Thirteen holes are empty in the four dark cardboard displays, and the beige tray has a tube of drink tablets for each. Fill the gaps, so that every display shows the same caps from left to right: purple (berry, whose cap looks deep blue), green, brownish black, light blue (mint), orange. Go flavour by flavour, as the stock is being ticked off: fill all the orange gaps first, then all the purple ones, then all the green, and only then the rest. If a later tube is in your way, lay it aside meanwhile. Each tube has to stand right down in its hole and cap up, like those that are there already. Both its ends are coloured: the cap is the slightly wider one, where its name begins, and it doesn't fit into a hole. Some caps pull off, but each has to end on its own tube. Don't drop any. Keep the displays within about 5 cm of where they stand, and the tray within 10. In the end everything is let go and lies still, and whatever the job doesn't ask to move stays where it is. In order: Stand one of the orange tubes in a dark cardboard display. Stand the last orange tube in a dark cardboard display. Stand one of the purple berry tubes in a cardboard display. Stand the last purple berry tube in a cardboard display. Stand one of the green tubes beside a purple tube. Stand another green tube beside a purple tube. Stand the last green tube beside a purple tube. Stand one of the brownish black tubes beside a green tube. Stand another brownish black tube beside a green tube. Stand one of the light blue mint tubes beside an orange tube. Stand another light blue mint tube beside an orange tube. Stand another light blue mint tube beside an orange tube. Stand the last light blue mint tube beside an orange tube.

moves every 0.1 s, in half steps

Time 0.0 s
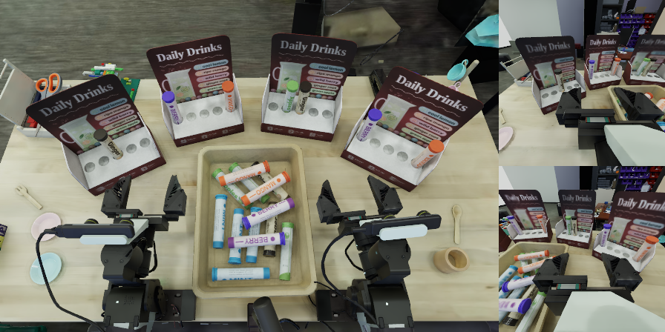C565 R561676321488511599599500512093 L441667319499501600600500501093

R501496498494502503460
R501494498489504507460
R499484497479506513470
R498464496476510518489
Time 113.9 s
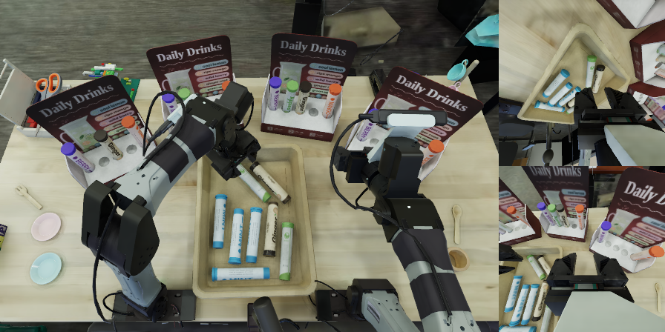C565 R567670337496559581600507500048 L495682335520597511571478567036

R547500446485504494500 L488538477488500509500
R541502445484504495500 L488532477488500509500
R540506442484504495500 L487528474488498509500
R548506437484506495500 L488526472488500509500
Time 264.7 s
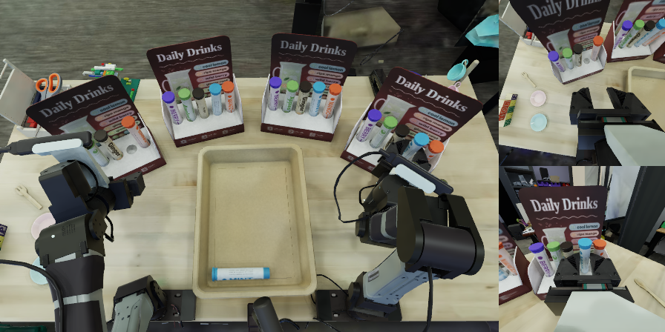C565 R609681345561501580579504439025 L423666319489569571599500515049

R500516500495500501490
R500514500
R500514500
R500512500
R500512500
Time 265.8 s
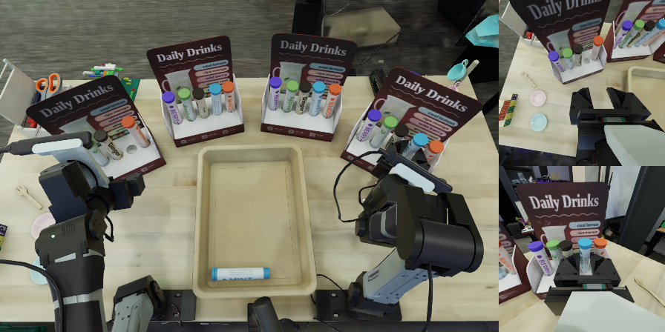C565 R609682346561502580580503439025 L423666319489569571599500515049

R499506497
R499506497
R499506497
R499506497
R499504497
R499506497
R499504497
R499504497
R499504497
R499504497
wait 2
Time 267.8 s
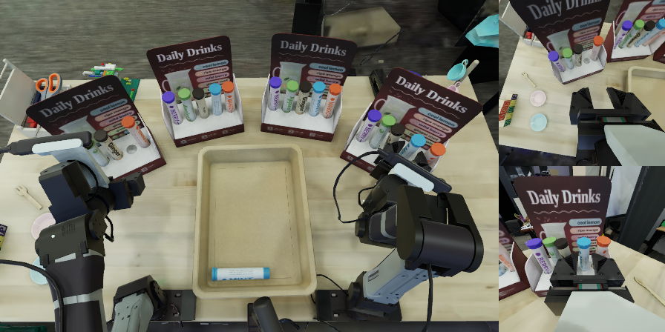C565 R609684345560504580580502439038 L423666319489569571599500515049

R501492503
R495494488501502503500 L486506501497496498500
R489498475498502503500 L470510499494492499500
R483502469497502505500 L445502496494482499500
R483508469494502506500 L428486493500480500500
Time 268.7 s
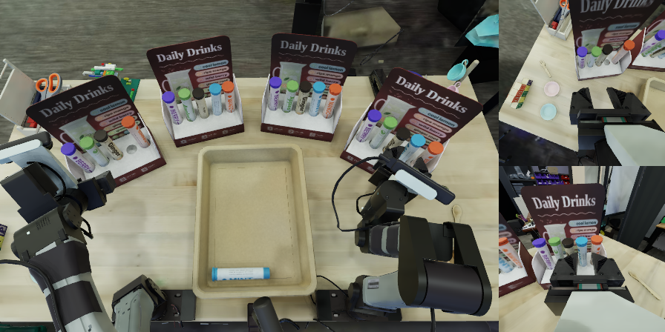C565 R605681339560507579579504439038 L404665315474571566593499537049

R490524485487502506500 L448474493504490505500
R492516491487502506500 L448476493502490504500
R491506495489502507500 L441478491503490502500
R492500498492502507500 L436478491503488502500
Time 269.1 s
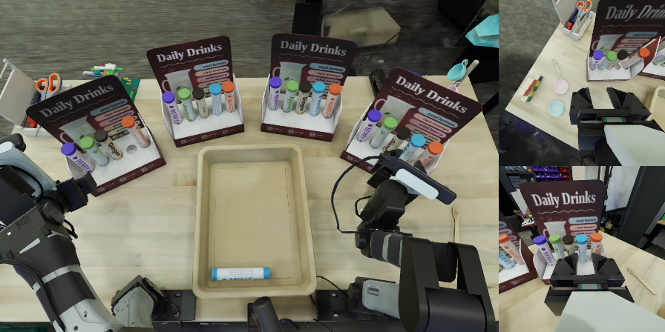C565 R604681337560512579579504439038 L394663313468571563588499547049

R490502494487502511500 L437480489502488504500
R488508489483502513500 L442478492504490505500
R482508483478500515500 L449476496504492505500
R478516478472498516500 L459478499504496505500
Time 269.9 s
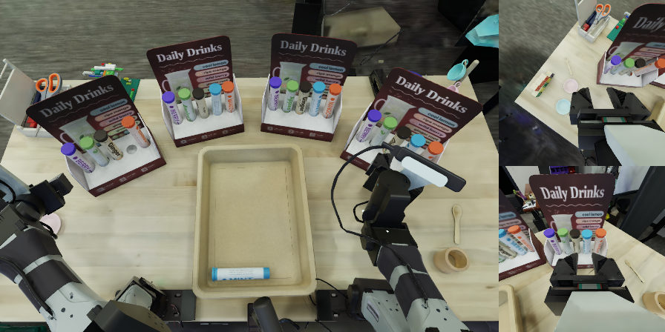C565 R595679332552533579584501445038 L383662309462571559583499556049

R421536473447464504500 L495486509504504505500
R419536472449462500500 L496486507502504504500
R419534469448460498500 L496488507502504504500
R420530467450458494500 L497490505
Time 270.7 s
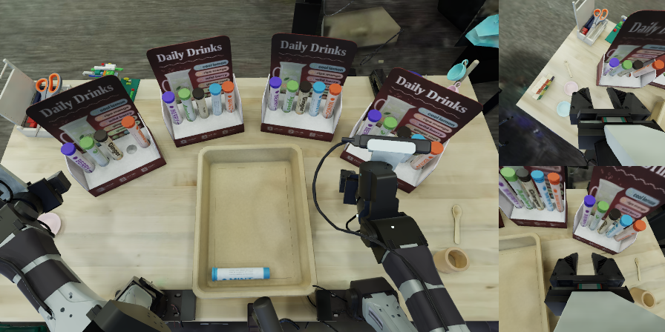C565 R572682325521565573598486485038 L382660311462569561584499554049

R424512463460452493500
R425514461460452493500
R425514459458452492500
R426514457460452493500
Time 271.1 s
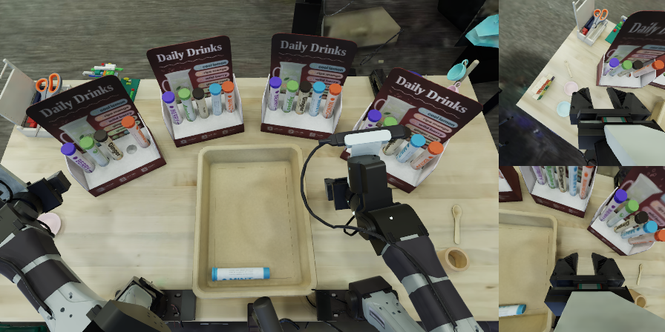C565 R561682321506577564598484510038 L382660311461569561584499554049

R426512457460450493500
R428510454462450494500
R429510452462450494500
R430508450462450494500
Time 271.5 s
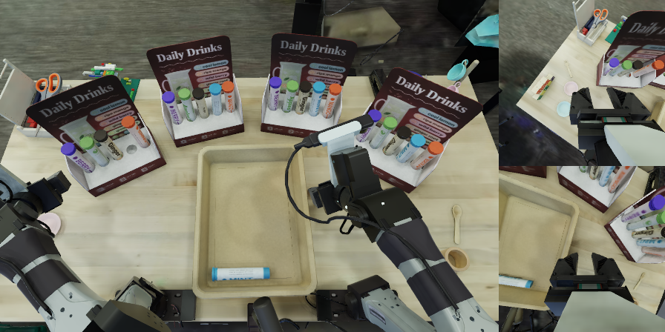C565 R551683317494586550593486534038 L382660311461569561584499554049

R431508448462450494500
R432506447462450494500
R432506442462450494500
R433506440462450494500
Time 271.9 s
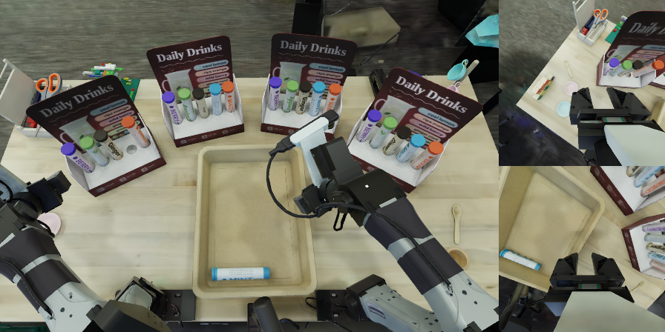C565 R540682313486593534582492556038 L382660311461569561584499554049

R434506439461450496500
R437506438461450496500
R438504436461450496500
R437504433461448496500
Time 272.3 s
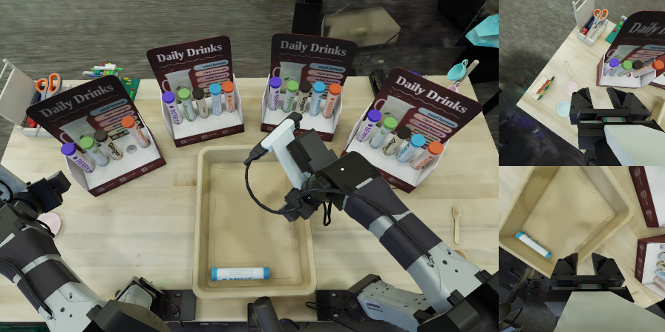C565 R529683308482597515567501574038 L382660311461569561584499554049

R437504429461448496500
R440504428460448498500
R441504427458450497500
R442504425458450497500
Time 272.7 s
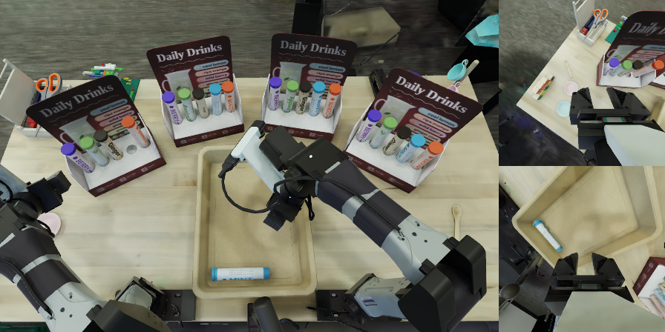C565 R518683302481598496548513587038 L382660311461569561584499554049

R443504423458448497500
R445502420458448497500
R447504416456448496500
R449508413456450496500
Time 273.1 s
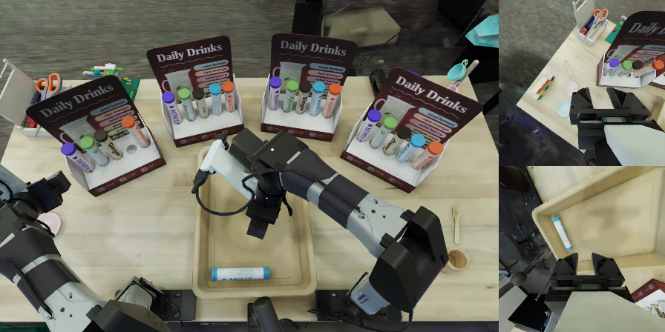C565 R507685296485596478526525593038 L382660311461569561584499554049

R470506427465464496500
R477502431466466494500
R480498435466466494500
R480496442471470495500
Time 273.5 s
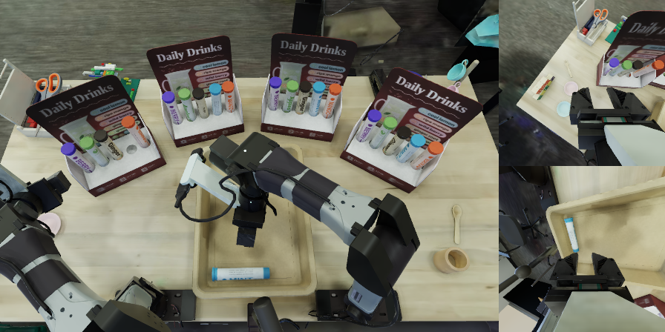C565 R500686291489594467511534593038 L382660311461569561584499554049

R484506440471474495500
R495506441472478493500
R493506448474482492500
R493506452476484493500
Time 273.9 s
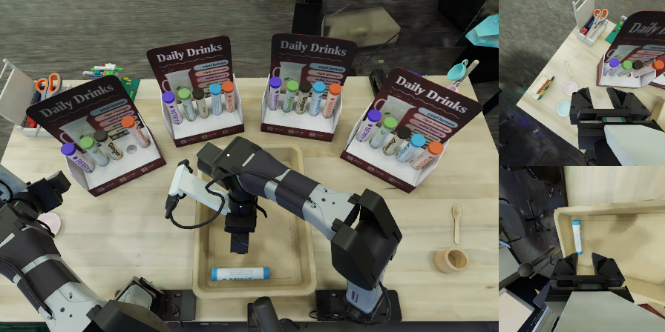C565 R496688287493592461502540592038 L382660311461569561584499554049

R497506457479488492500
R501508462481492493500
R503510463483494493500
R502512464483494493500
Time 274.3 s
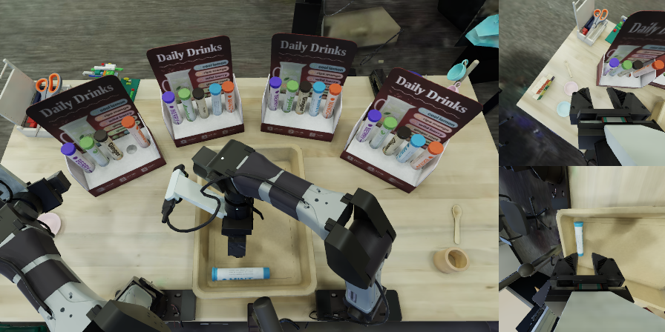C565 R495689285494591459500541591038 L382660311461569561584499554049

R502514464485494494500
R506514466483496493500
R509512468484496491500
R511510469484498491500
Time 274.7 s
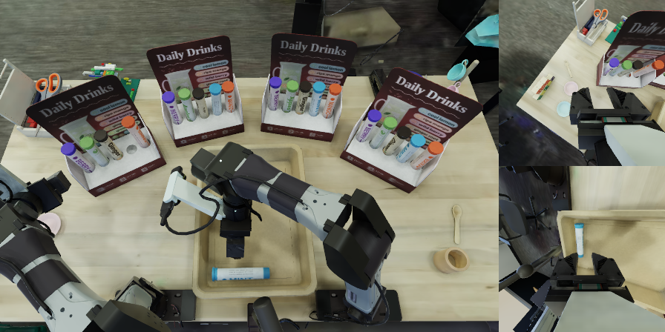C565 R494689285493591459499541591038 L382660311461569561584499554049

R511510469484498491500
R511510469484496491500
R512508472484498491500
R512504479489498491500
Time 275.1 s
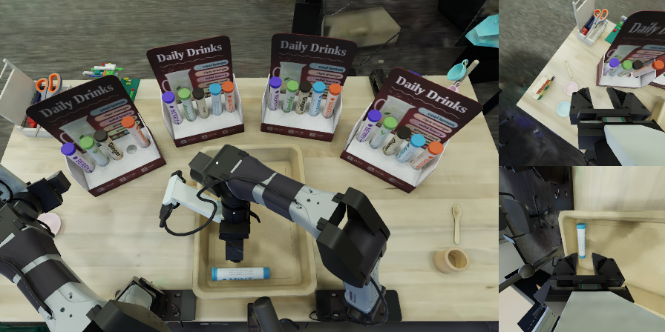C565 R494691282496589455500545589038 L382660311461569561584499554049

R511498485493498496500
R507496492
R505496496
R503496499
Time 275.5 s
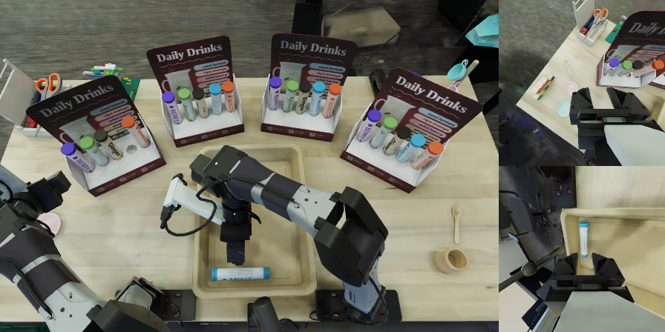C565 R495691281497588452500548588038 L382660311461569561584499554049

hold
hold
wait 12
R495510497
R489520491
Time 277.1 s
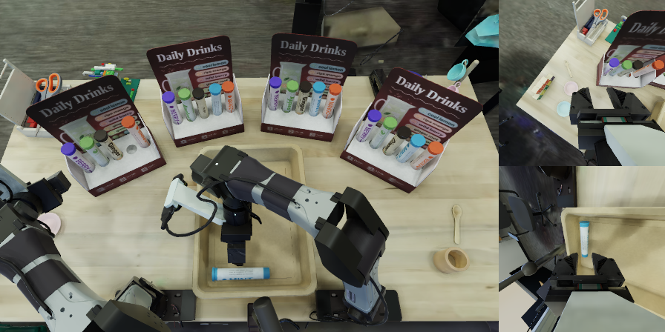C565 R495691280498588452499548588038 L382660311461569561584499554049

R479544481
R468556475501498503500
R468554479
R466550483
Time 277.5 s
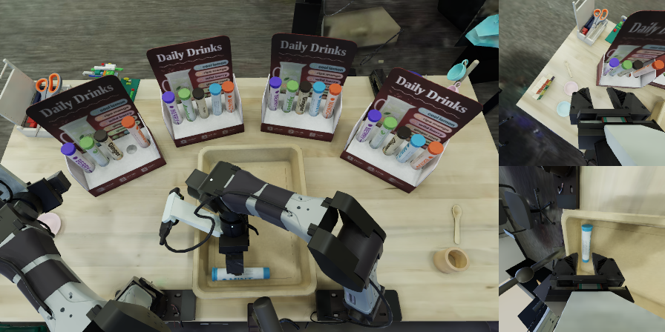C565 R493697276499588453496547588038 L382660311461569561584499554049

R469550486
R471550486
R476544486
R478540490
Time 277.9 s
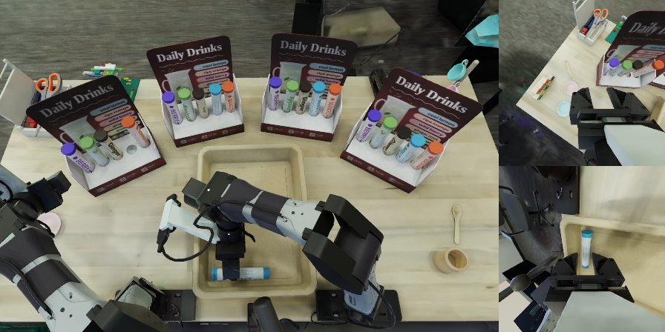C565 R491701274497589454495546589038 L382660311461569561584499554049

R483538490497504498500
R484538488497504498500
R485538489496504495500
R486536488496504495500
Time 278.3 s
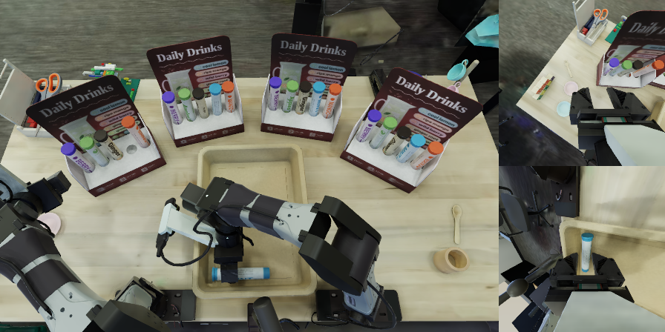C565 R490704272497589454494546589038 L382660311461569561584499554049

R486536488496504495500
R490532490495504497500
R492528493495506497500
R493524496496506495500
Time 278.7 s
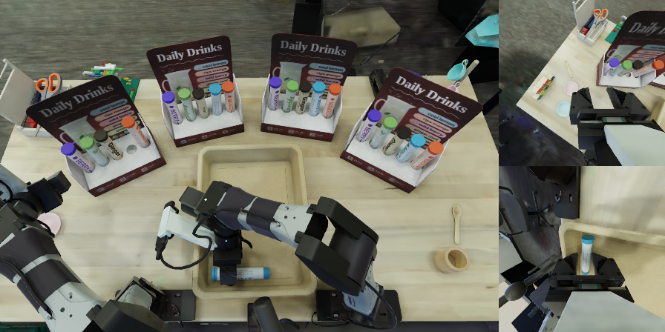C565 R489706271497589454494546589038 L382660311461569561584499554049

R492522498496506495500
R492520498498504496500
R492520498498504496500
R494518499
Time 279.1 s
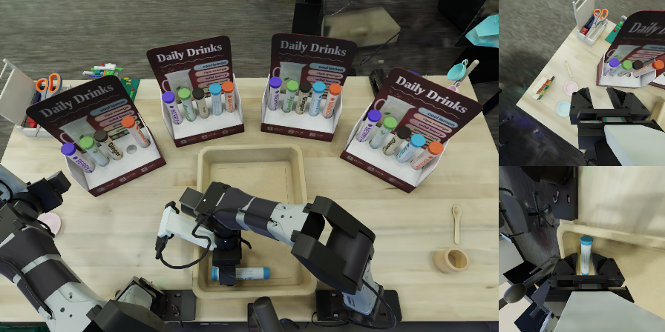C565 R489707271498588453496547588038 L382660311461569561584499554049

R497510498
R497502498
hold
hold
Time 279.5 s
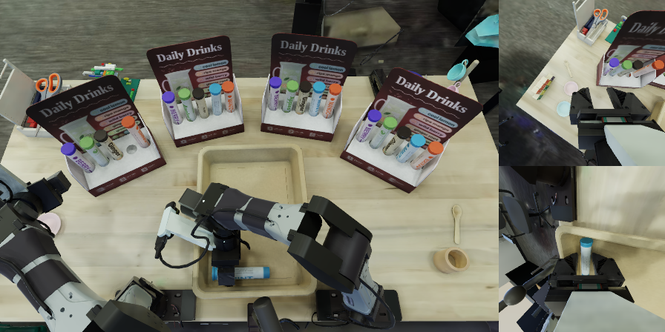C565 R488708271498588453497547588038 L382660311461569561584499554049

hold
hold
hold
hold
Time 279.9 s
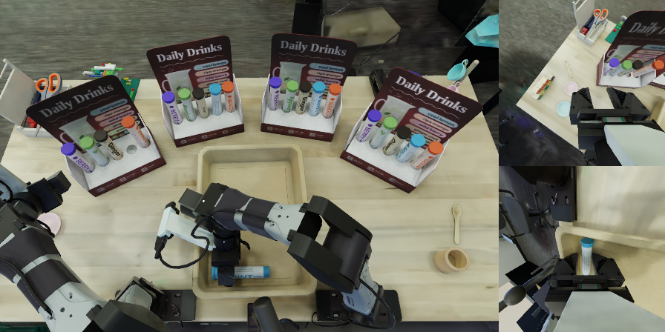C565 R488708271498588453497547588038 L382660311461569561584499554049

R500500500500500500472
R499500502500500500472
R502500501500500500484
R502500501500500500485
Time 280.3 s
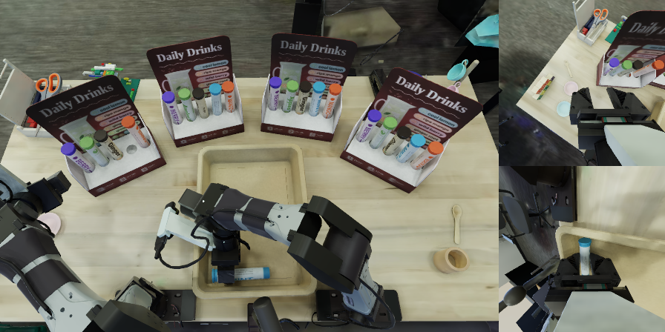C565 R488708271497588453497547588025 L382660311461569561584499554049

R502500501500500500485
R497470510502500504490
R494438518503498506490
R503414527508498507490
R512396535512498507490
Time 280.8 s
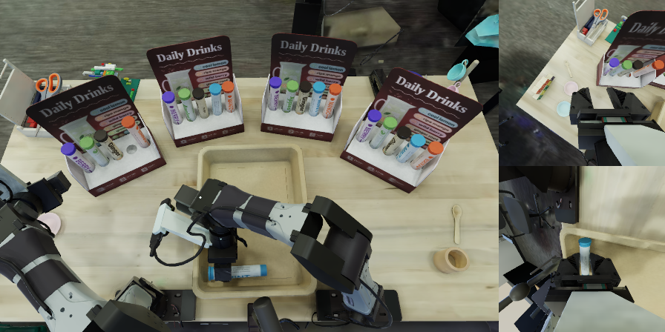C565 R486703272496589454495546589025 L382660311461569561584499554049

R533412540519498507490
R546430545527500506490
R538440554533500507490
R526446559536502509490
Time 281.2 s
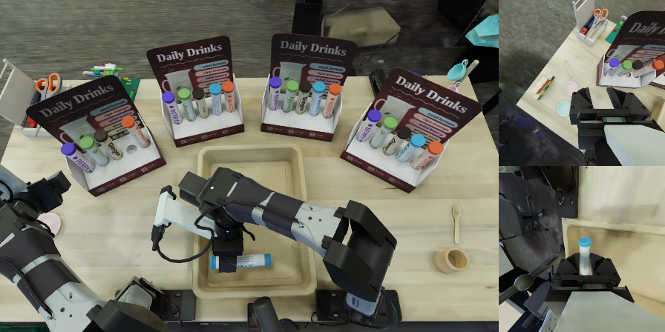C565 R489693278491593463494536593025 L382660311461569561584499554049

R503444575543502513490
R483438589549504519490
R461436600553504524490
R445436607555506529490
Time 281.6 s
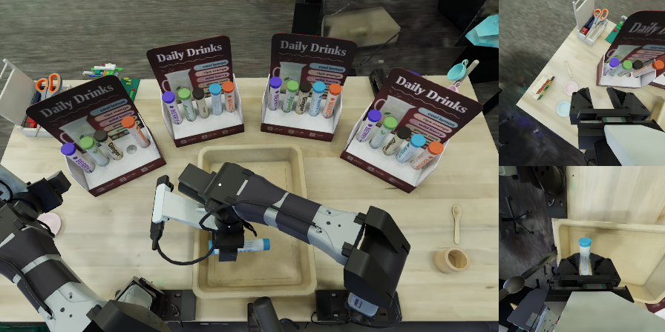C565 R487688287486597480492519598025 L382660311461569561584499554049

R451444592545506526490
R448446590545508526490
R441442591545508526490
R439440590544508528490
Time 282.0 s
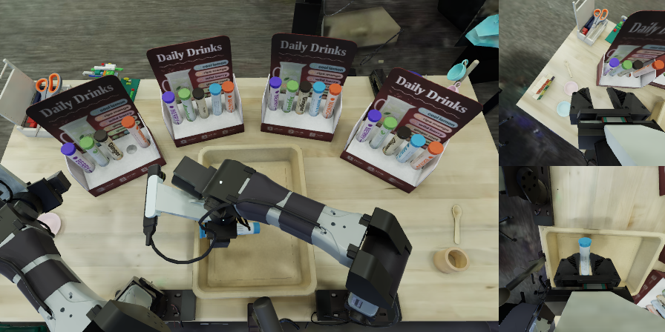C565 R481684296478597495492503600025 L382660311461569561584499554049

R431436592546510529490
R427438594545512530490
R427438590543512529490
R419438592545512530490
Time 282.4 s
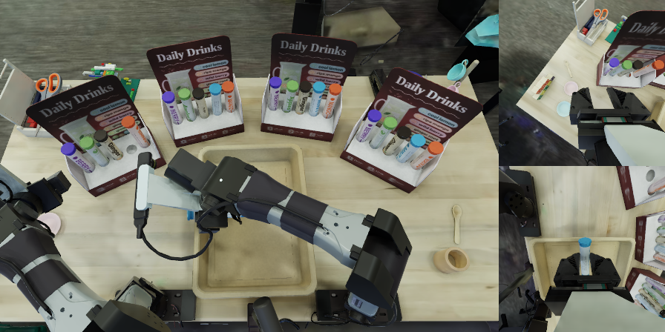C565 R473680305469594511496487599025 L382660311461569561584499554049

R414438593545514533490
R417442588542514531490
R415438592543516534490
R411432594543518537490
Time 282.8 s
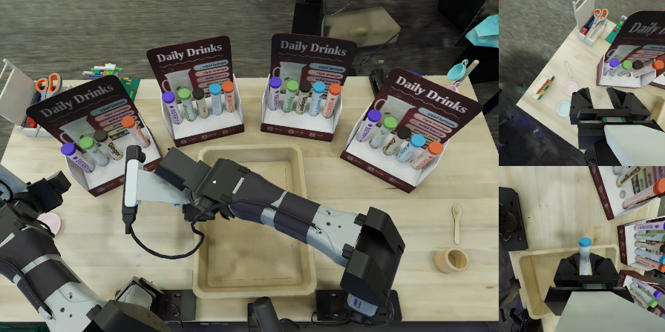C565 R465677313462589525501473596025 L382660311461569561584499554049

R417430588542518536490
R411422590543522541490
R406416591543524546490
R418418582538522543490
